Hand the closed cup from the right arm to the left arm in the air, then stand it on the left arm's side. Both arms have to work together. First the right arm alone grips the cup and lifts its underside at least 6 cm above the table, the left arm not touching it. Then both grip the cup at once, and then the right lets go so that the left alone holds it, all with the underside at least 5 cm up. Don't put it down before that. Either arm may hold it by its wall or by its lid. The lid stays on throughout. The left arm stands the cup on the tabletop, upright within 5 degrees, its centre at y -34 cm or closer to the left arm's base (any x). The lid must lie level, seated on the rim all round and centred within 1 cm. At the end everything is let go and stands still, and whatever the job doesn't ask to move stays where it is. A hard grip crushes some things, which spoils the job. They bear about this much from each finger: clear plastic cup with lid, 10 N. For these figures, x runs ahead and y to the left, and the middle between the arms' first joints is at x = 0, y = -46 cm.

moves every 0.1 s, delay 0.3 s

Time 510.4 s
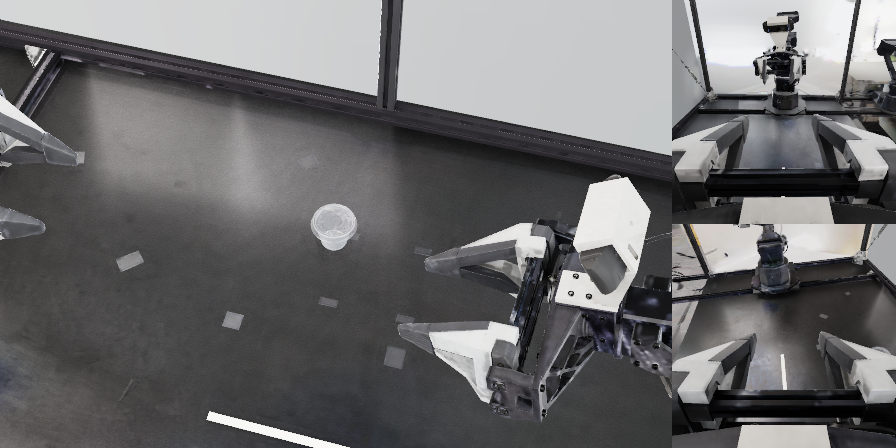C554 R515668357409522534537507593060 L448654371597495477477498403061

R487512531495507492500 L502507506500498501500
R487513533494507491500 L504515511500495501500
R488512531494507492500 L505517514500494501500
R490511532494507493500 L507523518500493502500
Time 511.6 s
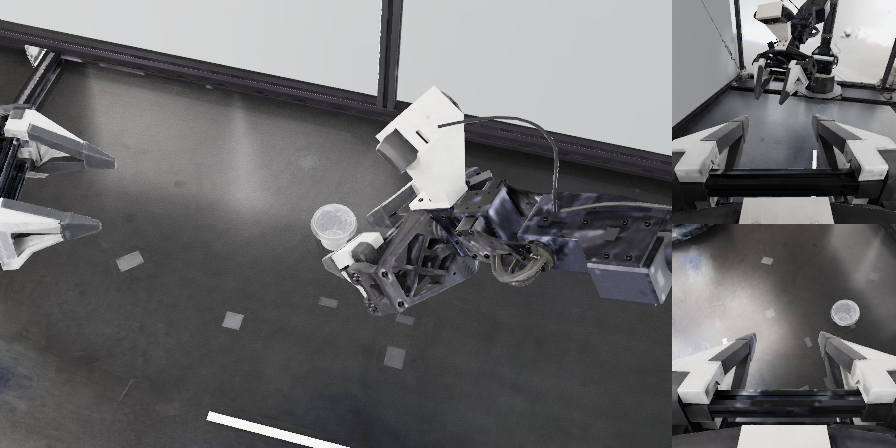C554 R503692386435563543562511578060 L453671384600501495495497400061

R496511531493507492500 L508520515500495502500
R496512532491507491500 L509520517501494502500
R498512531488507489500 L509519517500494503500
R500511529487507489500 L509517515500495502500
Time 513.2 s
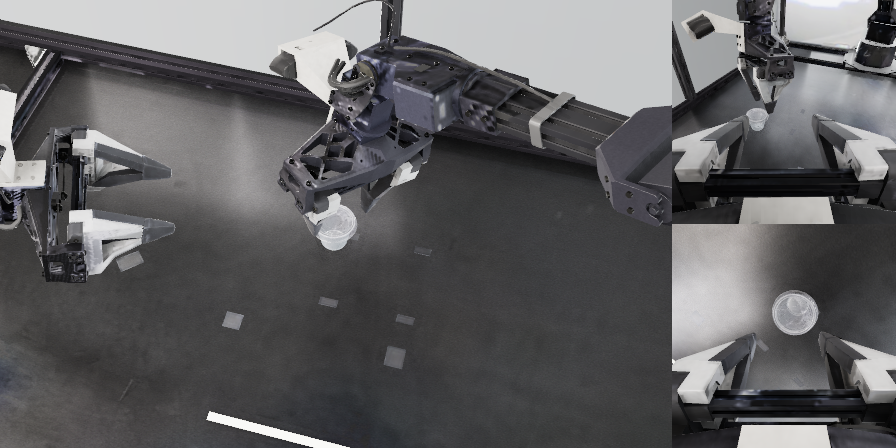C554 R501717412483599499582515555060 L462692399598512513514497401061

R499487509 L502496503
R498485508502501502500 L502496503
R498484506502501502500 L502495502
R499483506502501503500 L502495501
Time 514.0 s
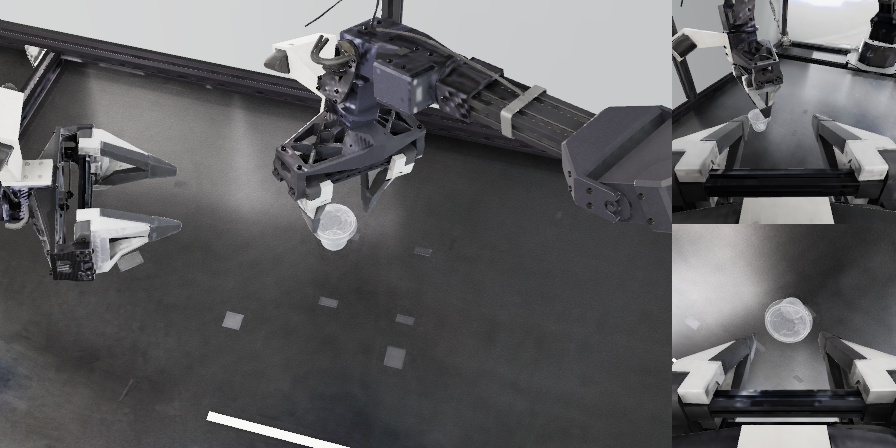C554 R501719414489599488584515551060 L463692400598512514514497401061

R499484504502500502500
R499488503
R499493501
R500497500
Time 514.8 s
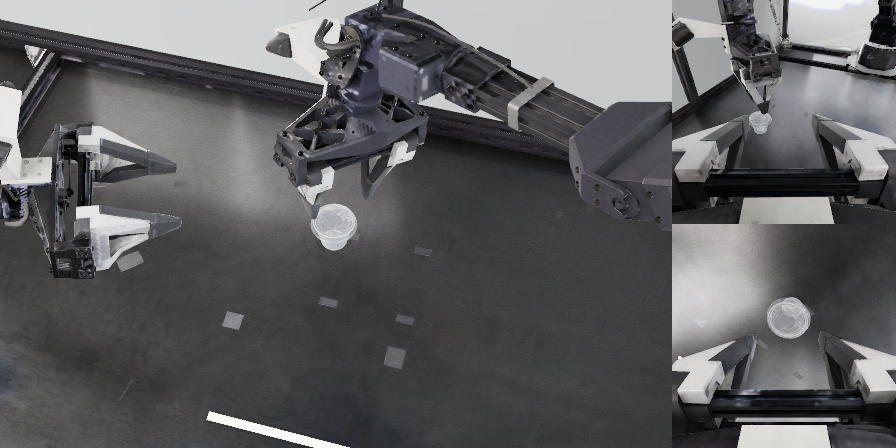C554 R501715415487599490584516551060 L463692400598511514515498401061

R499509499
R498519498
R497528497
R498535495
R498534494
R499531493
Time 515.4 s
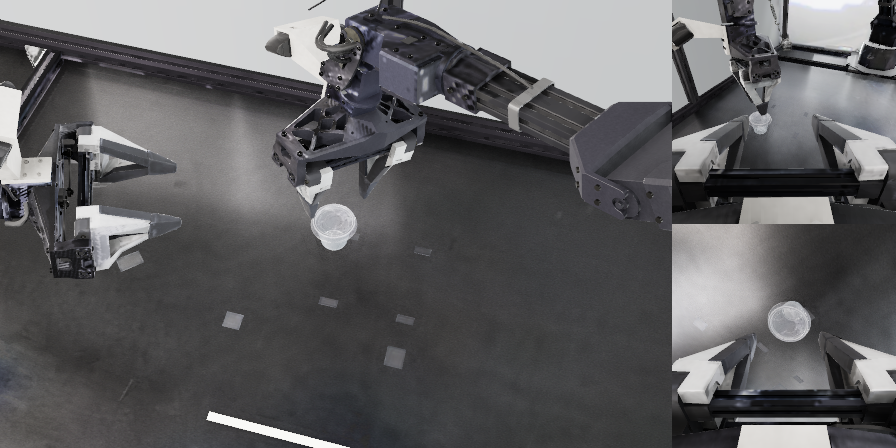C554 R500716416486599492584516551060 L463691400598511514515498401061

R499523492
R499519493
R500517493
R500516493
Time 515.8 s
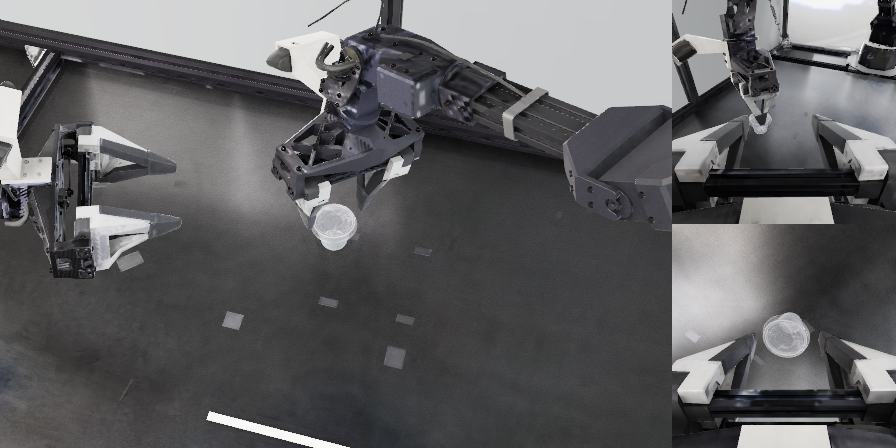C554 R500722416485599493585517551060 L463691400598511514515498401061

R499514493498499499495
R500515493498499498495
R500511494499500498495
R500507496499500499495
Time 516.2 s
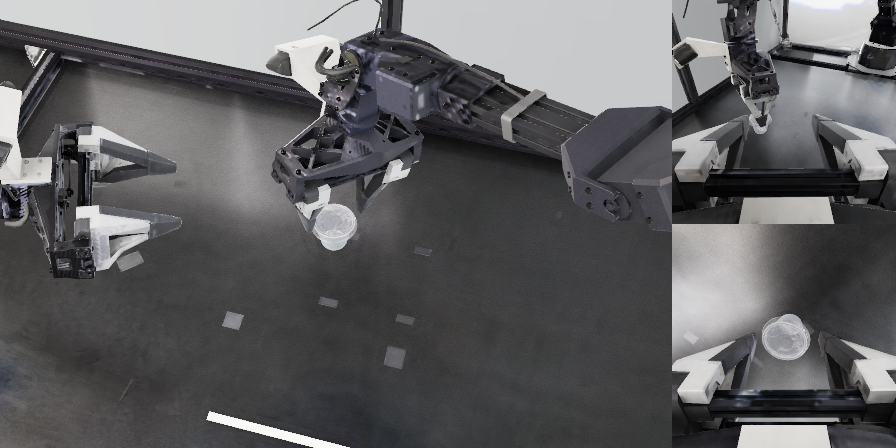C554 R500723416485599493585517551060 L463692400598511514515498401061

R500504498499500500495
R501502500500500500495
R502500501500501500495
hold
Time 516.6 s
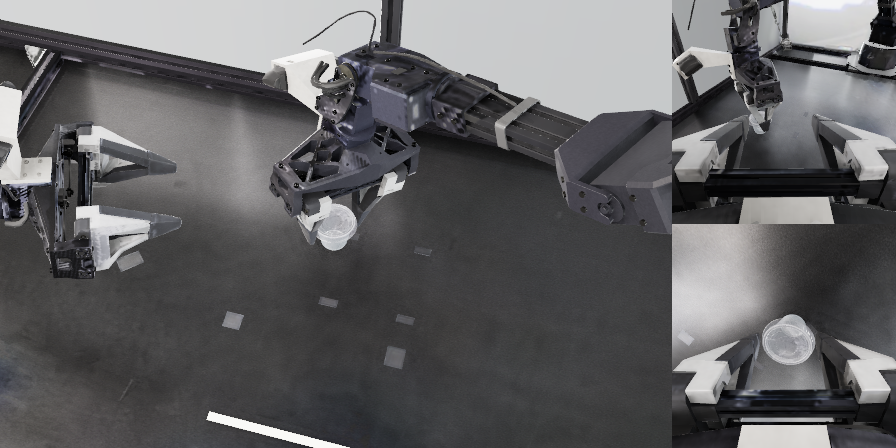C554 R499726414486599491584516551052 L463692400598511514515498401061

hold
hold
hold
R500488500500503500500
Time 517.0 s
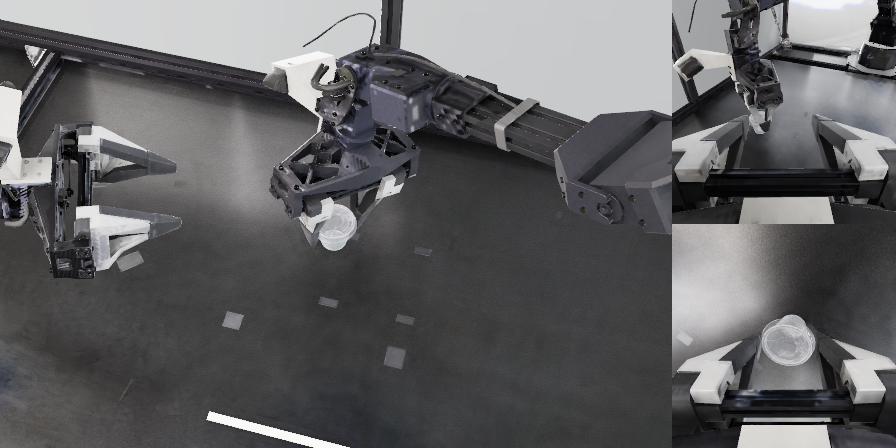C554 R500726414486599491584517551049 L463692400598511514515498401061

R500477500500506500500
R498467499500509500500 L507504505500498502500
R494458500502510501500 L515508512500496503500
R490457498503510502500 L519510514499496504500
R488461496503510502500 L520511514499496505500
R487466493503509502500 L520509511499498504500
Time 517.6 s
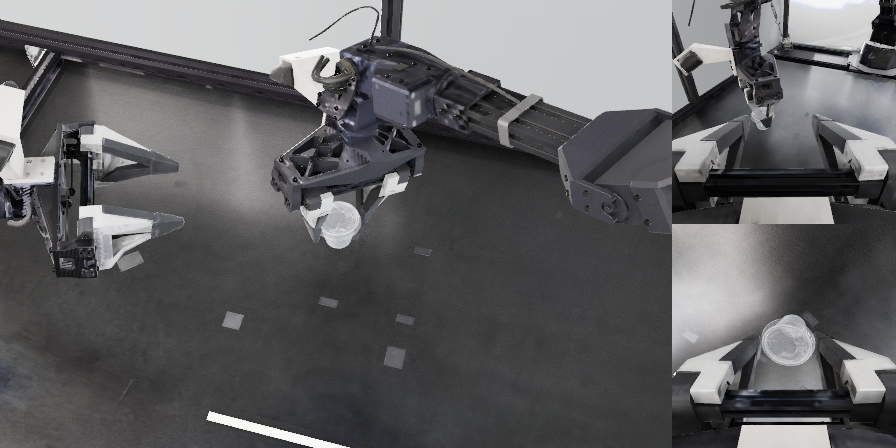C554 R501723413488599489589515543048 L464692401598512515515498401061

R487470493503508502500 L518507508500499503500
R489476496503505503500 L512504505
R489478497502505503500 L510503503500499502500
R491479497502506502500 L510503503
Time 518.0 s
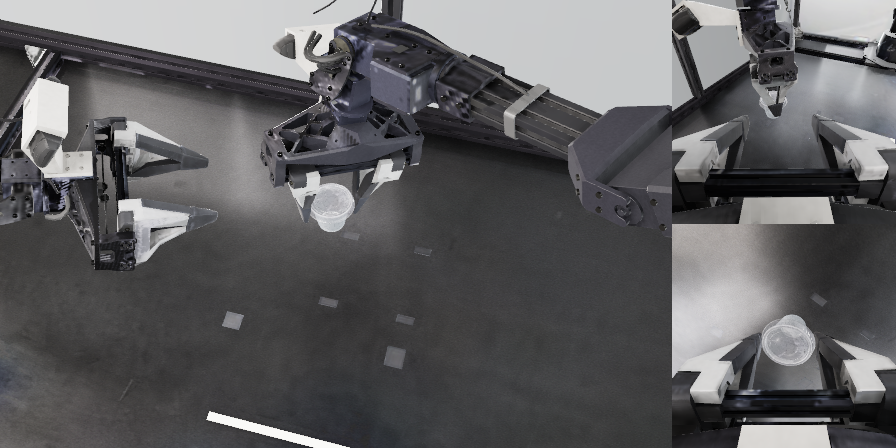C554 R498714411487599492594515531048 L471696405597517519519498402061

R491481497503505502500 L509502502
R490482497503504502500 L508502502500500501500
R490482497503504502500 L508501502500500502500
R491483497502503502500 L507501501
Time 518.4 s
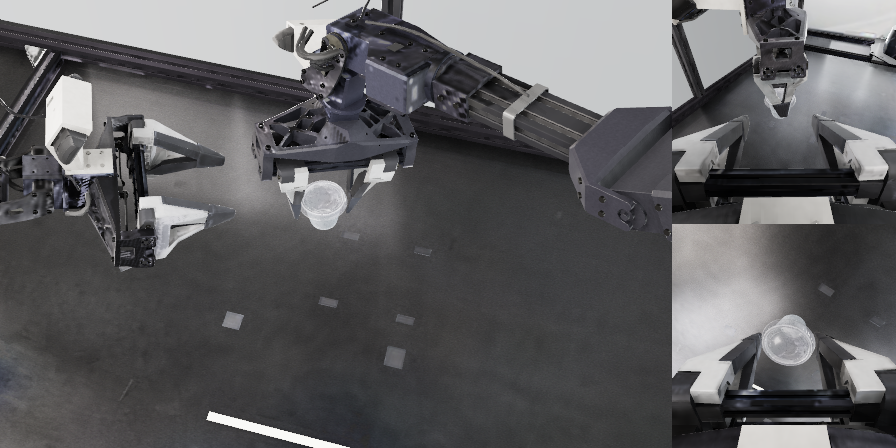C554 R496711410487599493596514524048 L474697407596519520520499402061

R491483497502503502500 L508501501
R491483496502504502500 L508502501500500501500
R492483498503503503500 L506501501
R493485499503501503500 L503500501
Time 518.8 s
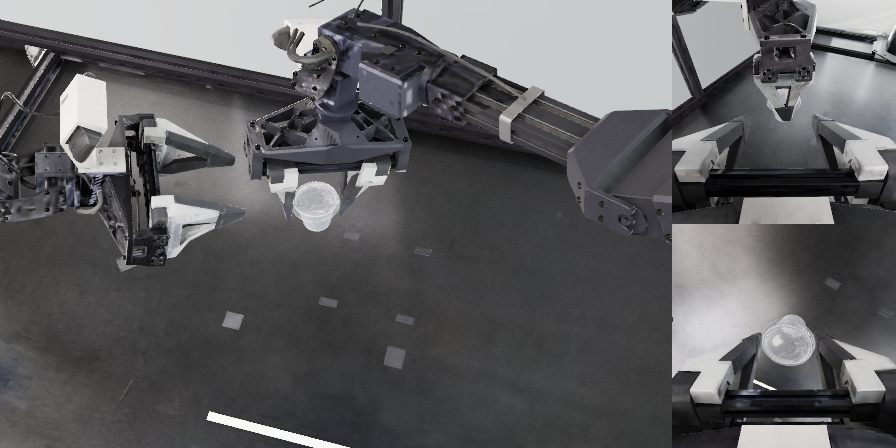C554 R495710408487599494597514519048 L476697407596521520520499402061

R495487500502500502500
R497489500
R497489500
R496489501502500502500
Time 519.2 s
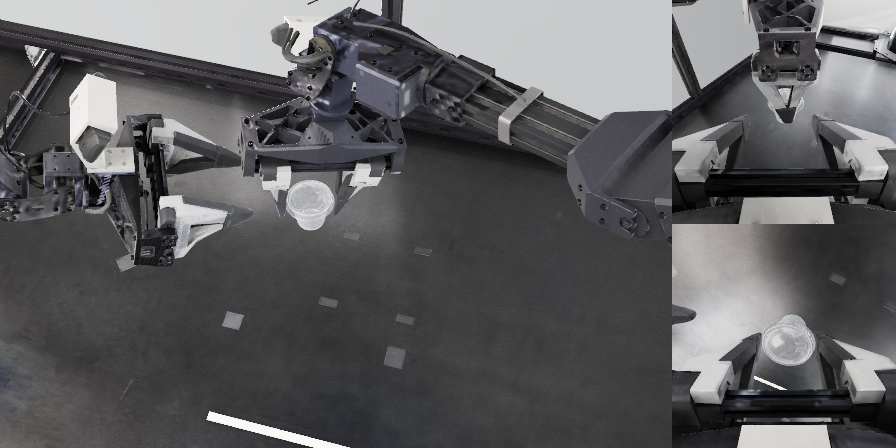C554 R493708407486599495598515515048 L478698408596521520520499402061

R496490500
R497493501
R498496501
hold
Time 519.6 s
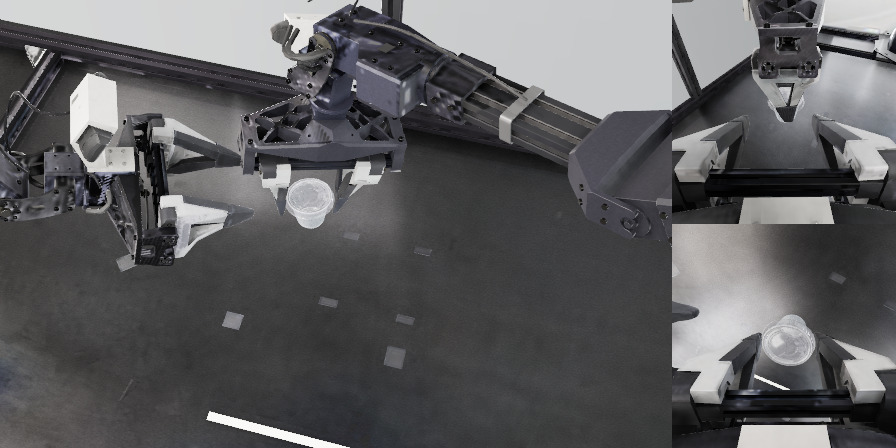C554 R493707407486599495598515515048 L478698408596521520520499402061

hold
hold
hold
L506504499
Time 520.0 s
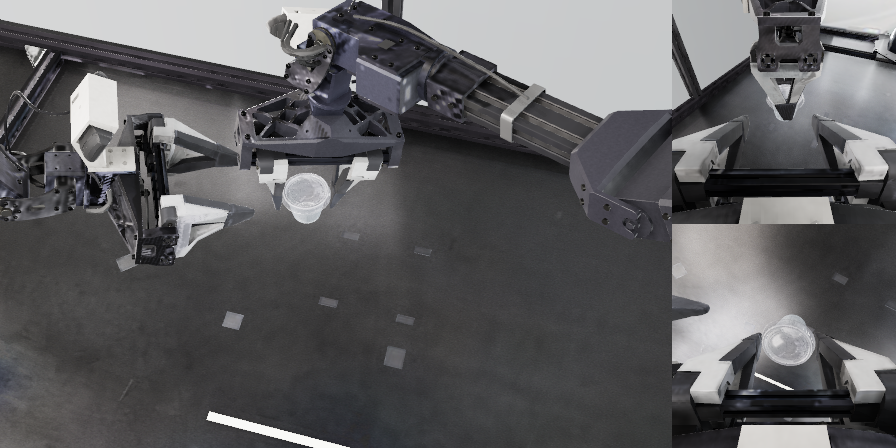C554 R492705407485599496598516516048 L478698408596521520520499402061

L513508498
L521510499
L525509498
L520506498
L517504497
L515503498
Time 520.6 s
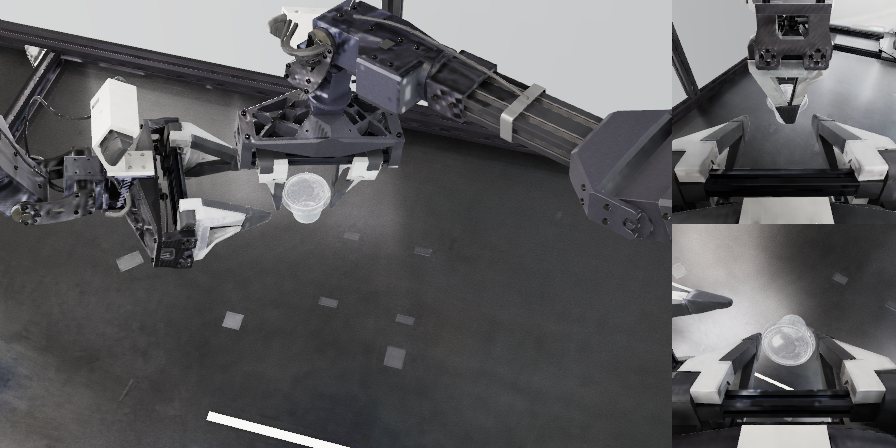C554 R492705407485599496598516516048 L482700409595522521521499402061

L515502498
L513501497
L510501497
L509501497
